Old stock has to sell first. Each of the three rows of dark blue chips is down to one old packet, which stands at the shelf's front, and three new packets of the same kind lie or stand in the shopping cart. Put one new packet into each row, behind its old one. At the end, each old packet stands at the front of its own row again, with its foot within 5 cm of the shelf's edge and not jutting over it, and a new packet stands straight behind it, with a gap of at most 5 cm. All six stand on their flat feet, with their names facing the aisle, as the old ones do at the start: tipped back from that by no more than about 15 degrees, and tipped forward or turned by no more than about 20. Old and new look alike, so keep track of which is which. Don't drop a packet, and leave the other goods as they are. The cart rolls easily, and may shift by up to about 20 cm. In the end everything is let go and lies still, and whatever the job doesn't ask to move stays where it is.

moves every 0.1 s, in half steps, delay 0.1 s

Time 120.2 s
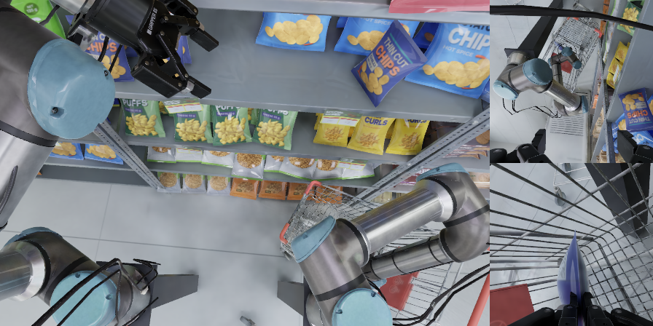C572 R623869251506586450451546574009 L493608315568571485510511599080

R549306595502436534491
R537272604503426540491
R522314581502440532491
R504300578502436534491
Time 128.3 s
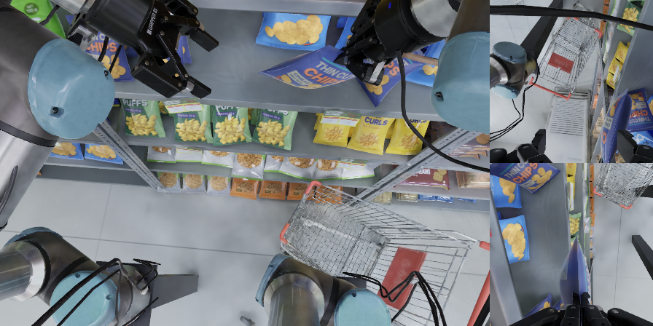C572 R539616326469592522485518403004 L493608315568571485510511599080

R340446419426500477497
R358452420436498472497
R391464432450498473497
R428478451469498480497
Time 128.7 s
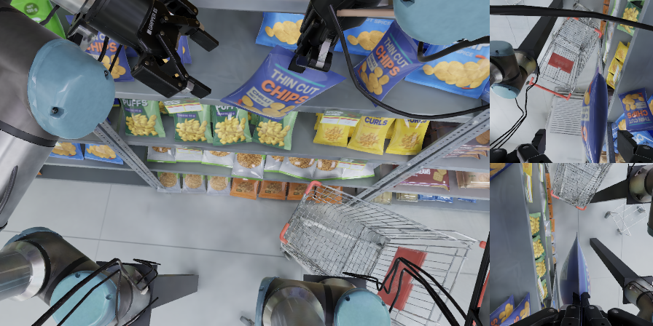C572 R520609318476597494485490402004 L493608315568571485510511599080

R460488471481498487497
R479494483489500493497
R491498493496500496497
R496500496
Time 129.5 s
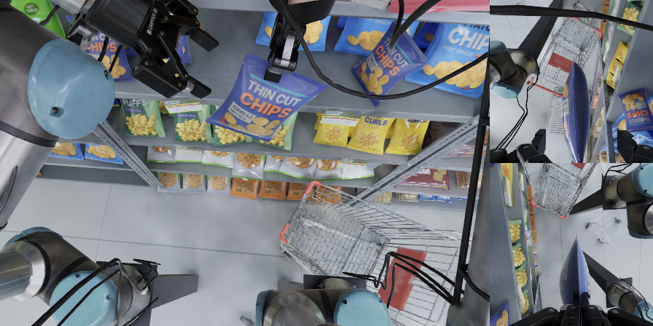C572 R513607313483597484485481403004 L493608315568571485510511599080

hold
L506510500500500502500
L512520497498502502500
L516532497496504504500
L520538497496506504500
L522542496494506504500
L524544496494508504500
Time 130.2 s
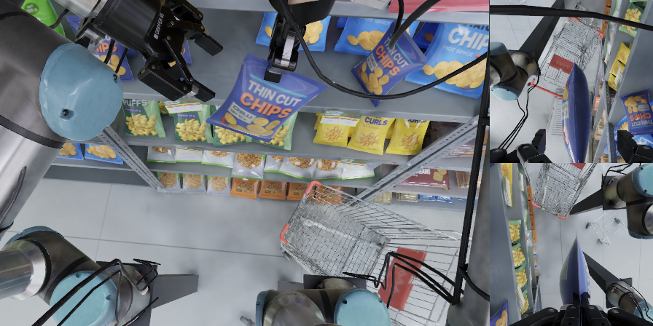C572 R513607313483597483485481403004 L495611315567572483511513599080

L524544494494508504500
L524544494494508504500
L528542492494506504494
L529542492496504502494
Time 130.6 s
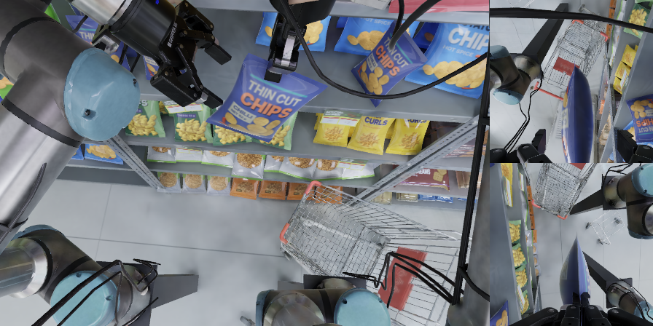C572 R513607313483597483485481403004 L497616314565573480514515598080

L531540490498502502494
L531540490
L531538490
L531538490
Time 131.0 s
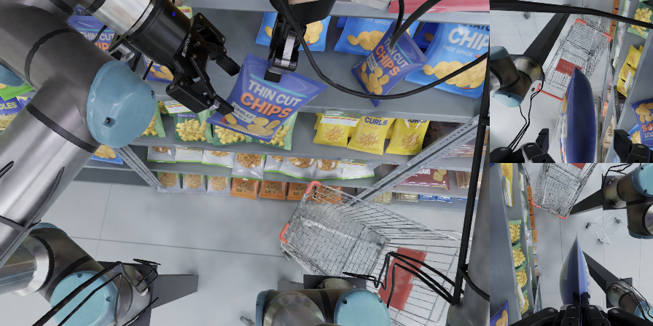C572 R513607313483597484485481403004 L501621313564573478515516598074

L531538490
L531536490
L525530490498500500460
L518522493498500500460
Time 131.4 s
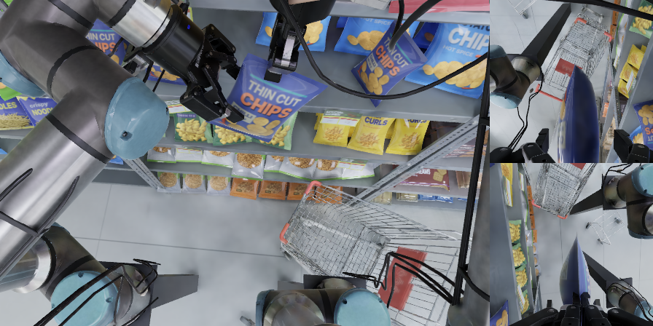C572 R513607313483597484485481403004 L505626312564573478515516598074

L512514495498500500460
L506508498
L504506498500502500460
L502504500500500500460
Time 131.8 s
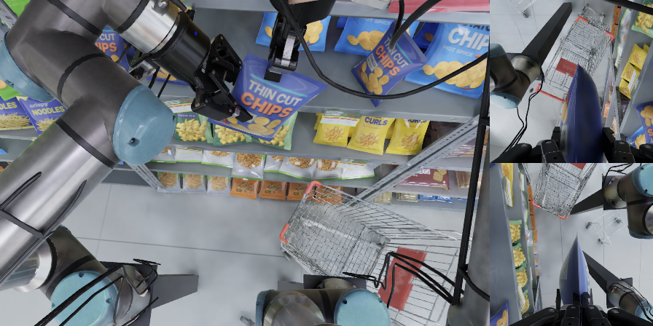C572 R513607313483597484485481403004 L506627312564573478515517597047

L502504500500500500460
L502504500500500500460
R500500498498500504537 L500504500500500502460
R502502498500500506537
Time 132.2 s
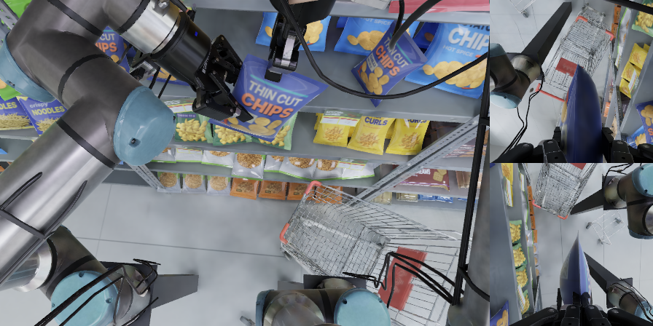C572 R513607313483597484485481403004 L506627311564573477515517597045

R508510497501504520539
R516518495504506532539
R518518497506506532526
R522524496507508540513
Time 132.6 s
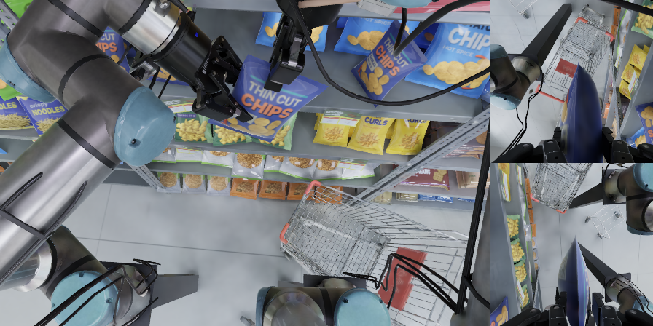C572 R514608312476596484485480403037 L506628311564574478515517597045

R524526496509508543500
R522524496507508538500
R524524496509508543505
R526526496509508545500
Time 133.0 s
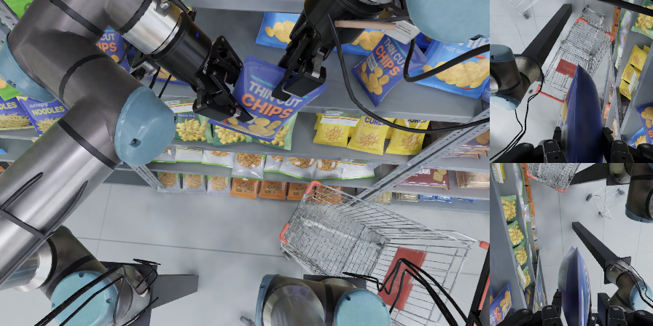C572 R516611311460591488485480403045 L506628311564574478515517597045

R522522496507508540500
R520520497507508544500
R518520497509510547500
R514518497510510553500
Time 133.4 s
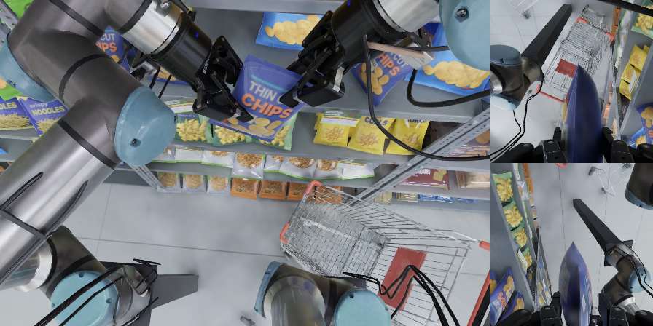C572 R519613311444582492486481403047 L506628311564574478515517597045

R512514499510512557500
R508510499512512559500
R504506502512512561500
R502504502512512561500
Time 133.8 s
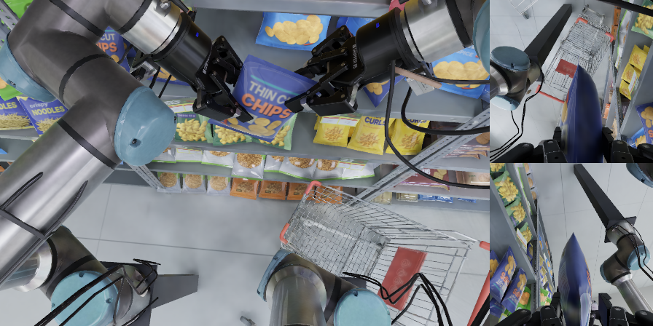C572 R520615310426567497486481403047 L506628311564574478515517597045

R500502504512512561500
R500500504510514561500
R500500504510514561500
R500500504511514563500
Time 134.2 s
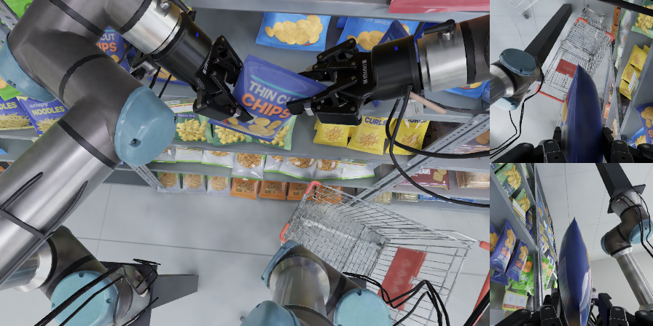C572 R520616310411546504486482403047 L506628311564574478515517597045

R500500504511514563500
R502500504511512563500
R502500504511512563500
R502500504510512561500
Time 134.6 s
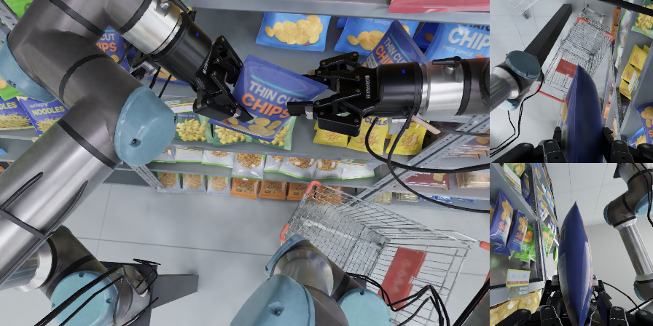C572 R520616310403521510486483403047 L506628311564574478515517597045

R502500504510514561500
R502500502507510548460
R502500502506508532460
R502500502503506518460
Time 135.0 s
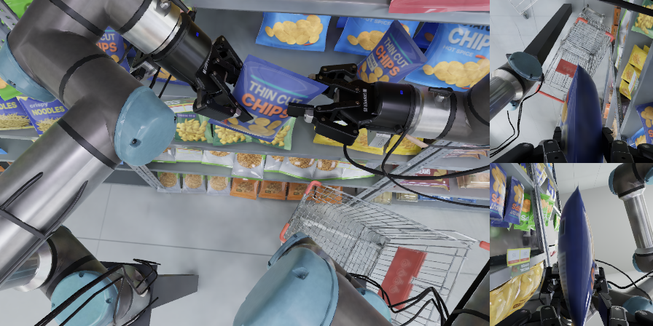C572 R520615311401496515486483402047 L506628311564574478515517597045

R502500502503504510490
R502500502500502504467
R502500500500500502473
R502500500500500502474
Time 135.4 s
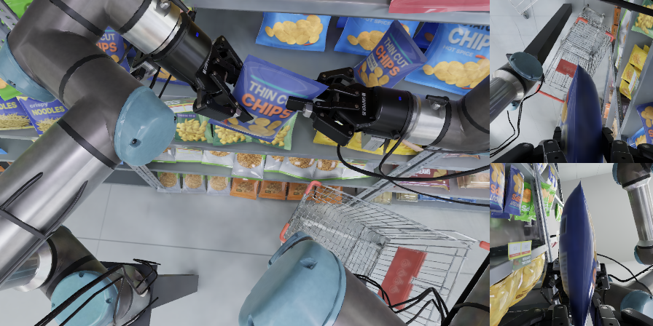C572 R520615311402490517485484403026 L506628311564574477515517597045

R502500500500500500475
R502500500500500500475
hold
hold
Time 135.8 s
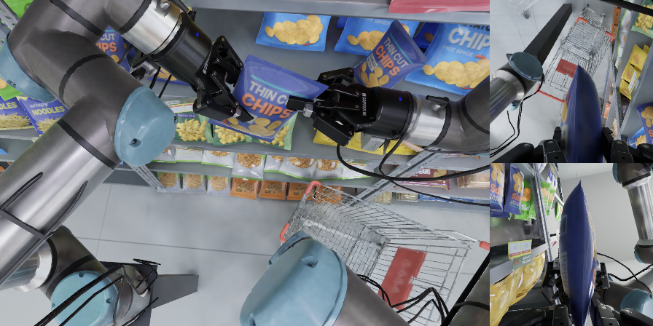C572 R520615311402490517485483403025 L506628311564574477515517597045

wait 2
L498498502500500500533
L496496502500500500533
L488486505500500500536
L482478507500500498536
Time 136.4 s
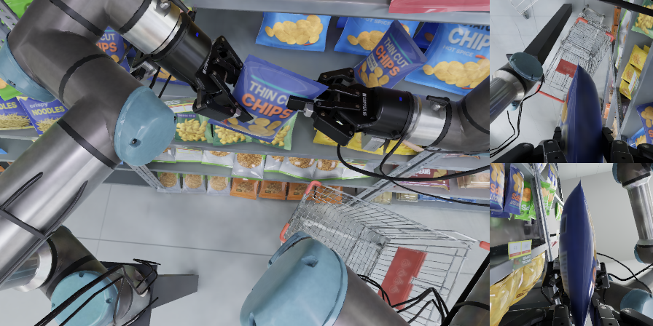C572 R520615311402490517485483403024 L506628311564574477515517597049

L476468508500500498529
L475464510500500498514
L473462510
L471460510
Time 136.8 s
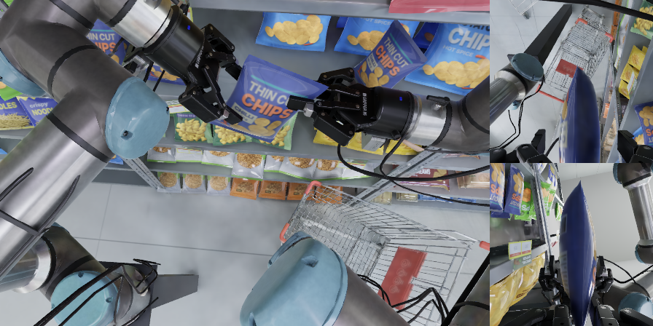C572 R520615311402490517485483403024 L503625312564574478515517597081

L471460510
L471462510
R498498500 L474462508502498498500
L478464508
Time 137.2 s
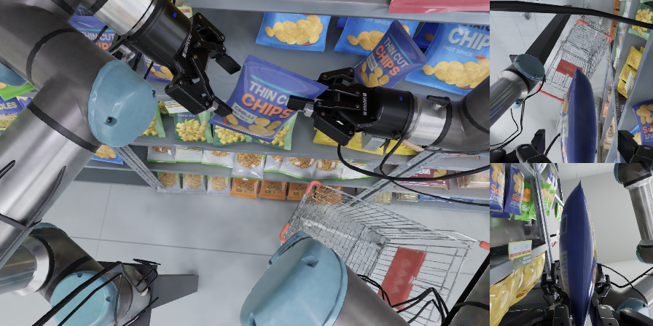C572 R520615311402490517485484403024 L500620314564574478515517597081

R498496500 L480466505504496496500
R498496500 L482466503506496496500
R500496500 L484468503506496496500
R500496500 L486470501504496496500
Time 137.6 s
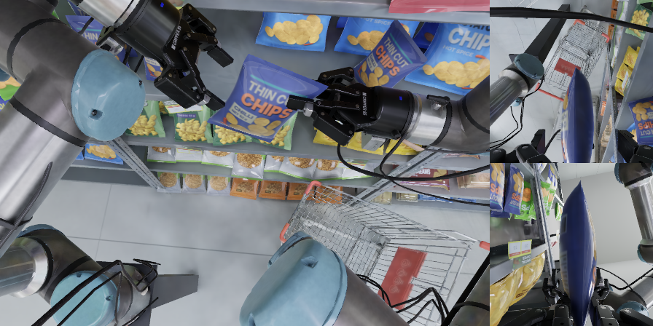C572 R520615311402490517485484403024 L497617315565573479513516598081

R500496500 L488472503
R500496500 L490476503504498498500
R500496500 L492478501
L492480501504498498500
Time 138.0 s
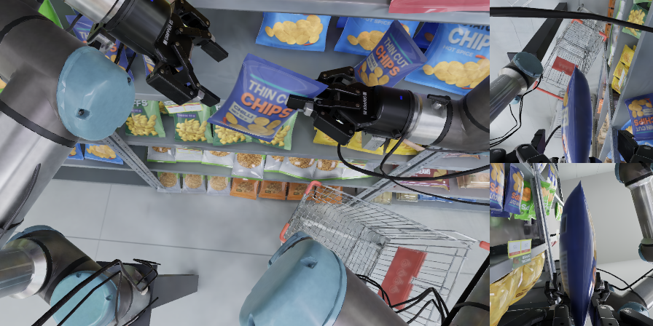C572 R520614311402490517485484403024 L496614315566573481512514598081

L492482501
R500498500 L492482501
R500498500 L494484500
L494484500502498498500
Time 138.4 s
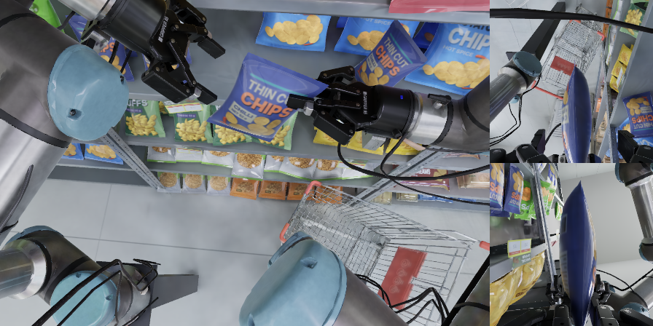C572 R520614311402490517485484403024 L495612315567573483512513598081

R500498500 L496486500
L496488500
R502498500 L496488500
L496488502502498498500
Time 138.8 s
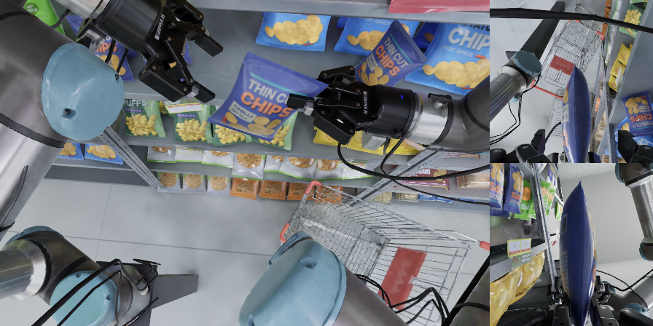C572 R520614311402490517485484403024 L494611315567572483511512599081

L496488500
R500498500 L496488500
L496488500
L496488500
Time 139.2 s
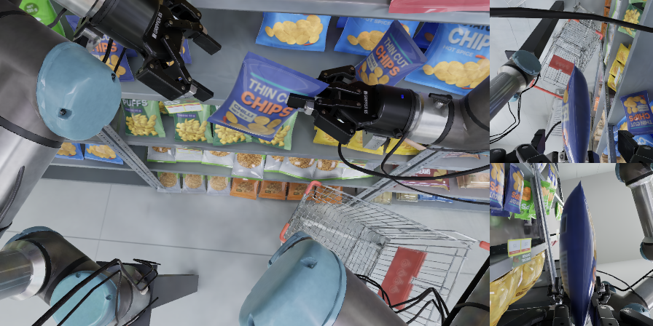C572 R520614311402490517485484403024 L494610315567572484510512599081

L496488500502498498500
L496488500
R500500500 L498488500
L498490500
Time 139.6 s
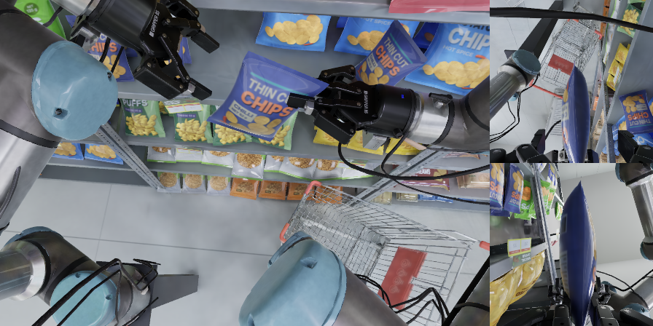C572 R520613311402490517485483403024 L493609315568572485510512599081

L500492500
L500494500
L500494500
L500494500
L500496500
hold
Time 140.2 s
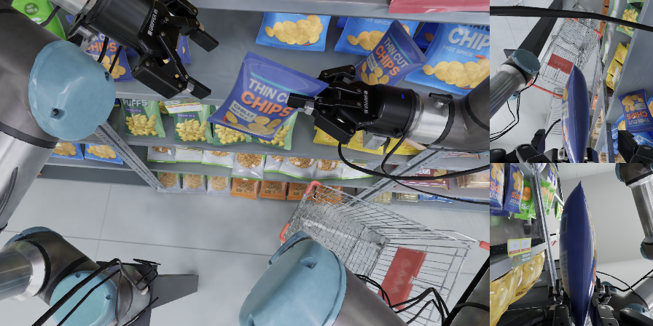C572 R520613311402490517485484403024 L493609315568572485509511599081

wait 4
R502506506
R511522519502504496490
R523546542503510490490
R541574569507516483490
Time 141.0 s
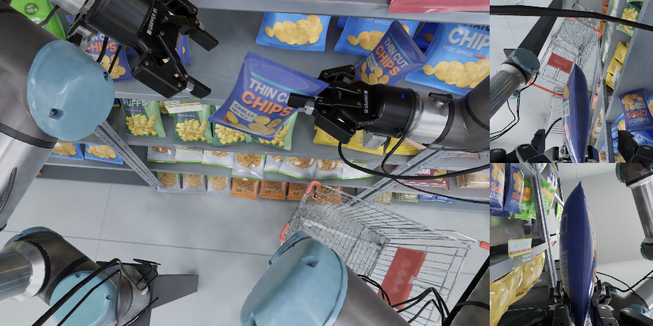C572 R520614311402491517485484403024 L493608315568572486510511599081

R557600596509524479490
R575620619512528475490
R590632638516534473490
R603636649518538471490
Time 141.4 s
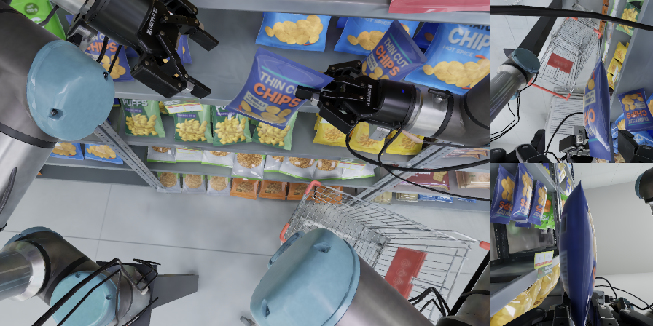C572 R526625322403498525475489404024 L493608315568572486510511599081

R611632654520540471490
R615622654522540472490
R615606646524540476490
R608590635525538480490
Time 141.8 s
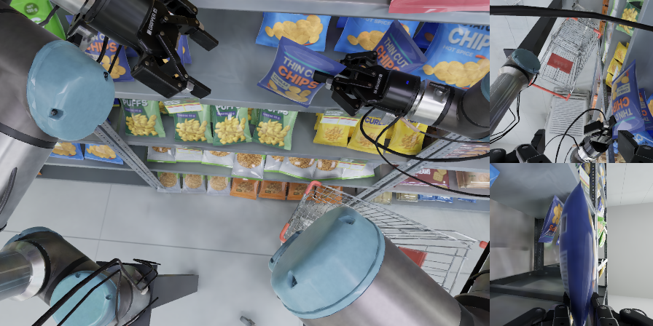C572 R539641340409507540460501408024 L493608315568572486510511599081

R596572615523532484490
R581554594519528489490
R559538568515520491490
R539524543510514495490
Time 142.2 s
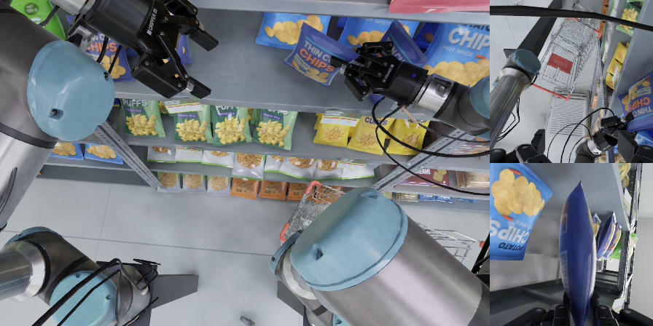C572 R551651355416509553448513415024 L493608315568572486510511599081

R524514524506508498490
R513506513
R508504505
R504502502
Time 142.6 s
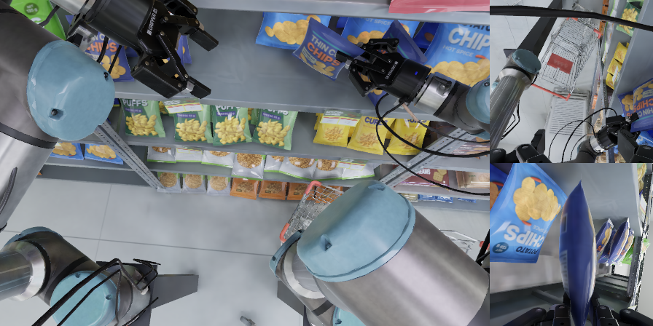C572 R554653359418509557445517418024 L493608315568572486510511599081

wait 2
R500502502
R495504508496498500490
R487508517494494500490
R476514528488490503490
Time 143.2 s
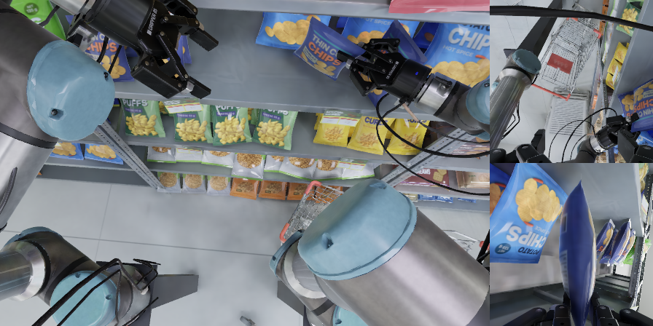C572 R555653359418509557445517418023 L493608315568572486510511599081

R463520539484486503490
R451524550480484503490
R440528560476480504490
R429532567474480504490
